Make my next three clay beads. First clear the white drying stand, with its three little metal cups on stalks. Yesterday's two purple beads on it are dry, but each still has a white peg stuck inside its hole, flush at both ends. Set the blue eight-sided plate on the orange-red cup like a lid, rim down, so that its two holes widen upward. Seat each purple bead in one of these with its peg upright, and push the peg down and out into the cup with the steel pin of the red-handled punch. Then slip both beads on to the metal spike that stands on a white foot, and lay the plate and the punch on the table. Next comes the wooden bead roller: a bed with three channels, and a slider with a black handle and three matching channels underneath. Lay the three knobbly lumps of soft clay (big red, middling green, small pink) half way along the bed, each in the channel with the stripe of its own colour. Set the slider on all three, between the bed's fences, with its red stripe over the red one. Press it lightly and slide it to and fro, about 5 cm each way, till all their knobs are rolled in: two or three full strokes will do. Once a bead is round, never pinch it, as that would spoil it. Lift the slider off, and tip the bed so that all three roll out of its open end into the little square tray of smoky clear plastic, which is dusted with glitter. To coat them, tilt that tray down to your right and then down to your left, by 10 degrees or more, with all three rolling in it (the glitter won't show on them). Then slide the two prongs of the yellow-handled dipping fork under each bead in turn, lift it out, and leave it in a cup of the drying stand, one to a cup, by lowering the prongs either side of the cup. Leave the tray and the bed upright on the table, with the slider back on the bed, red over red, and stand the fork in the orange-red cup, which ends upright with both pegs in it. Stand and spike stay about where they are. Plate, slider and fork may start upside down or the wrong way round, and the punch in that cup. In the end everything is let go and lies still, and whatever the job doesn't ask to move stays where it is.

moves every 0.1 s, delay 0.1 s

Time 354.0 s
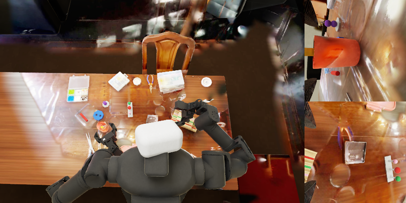C570 R535804336448585503506500600093e613755266 L414818321448553567421500439092e397745220

L497502504
L497502504
L497502504
L497502503
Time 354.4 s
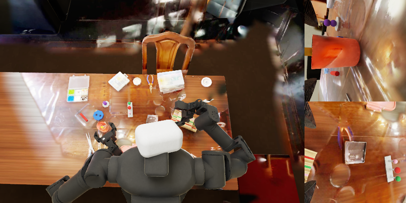C570 R535804336448585503506500600093e613755266 L413818322448553567421500439092e397746221

L497502504
L498502504
L499501503
hold
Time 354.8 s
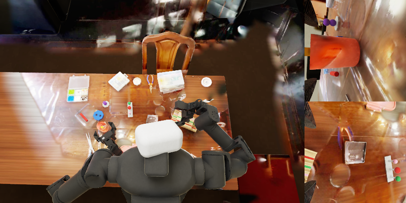C570 R535804336448585503506500600093e613755266 L412819323448553567421500439092e397746221

hold
hold
L499500500500500500464
L499500500500500500464
L500500500500500500468
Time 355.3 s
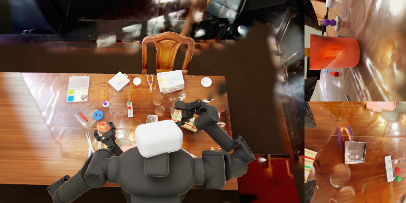C570 R535804336448585503506500600093e613755266 L412819323448553568421500439072e397746221

L500500500500500500484
hold
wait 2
L500497499500500500506
L500494499
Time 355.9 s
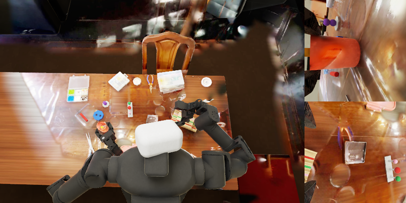C570 R535804336448585503506500600093e613755266 L412819323448553567421500439060e397746221

L504495504
L507497508
L509498509
L509498508
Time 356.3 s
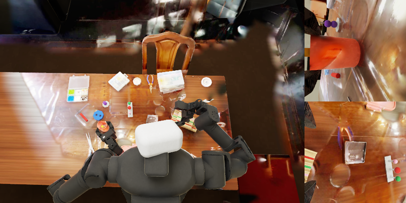C570 R535804336448585503506500600093e613755266 L414818325448553567421500439060e398747222

L509498507
L507498506
L507499506
L506499505
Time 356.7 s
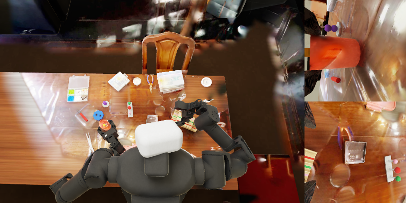C570 R535804336448585503506500600093e613755266 L417818328448553567421500439060e399750223

L506499505
L505500504
L505500504
L504500503
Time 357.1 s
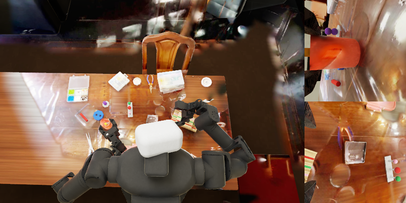C570 R535804336448585503506500600093e613755266 L419818329448553567421500439060e401752224

L504500503
L503500503
L503500503
L504499503
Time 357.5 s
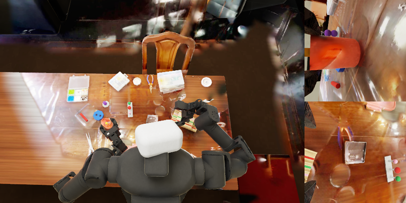C570 R535804336448585503506500600093e613755266 L420818330448553567421500439060e402753225

L504499503
L504500503
L503500503
L502501501
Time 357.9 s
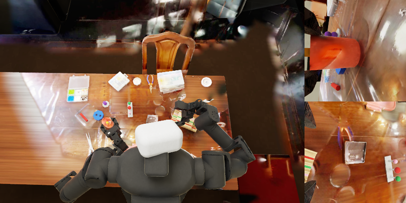C570 R535804336448585503506500600093e613755266 L421818331448553567421500439060e402754225

L501502500
L501504500
L501502501
hold
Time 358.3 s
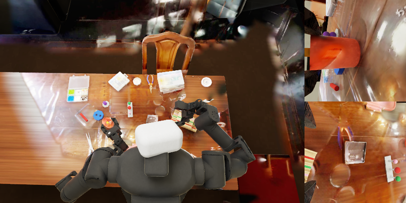C570 R535804336448585503506500600093e613755266 L421819331448553567421500439060e403754226

hold
hold
hold
L501500500500500500532
L501500500500500500532
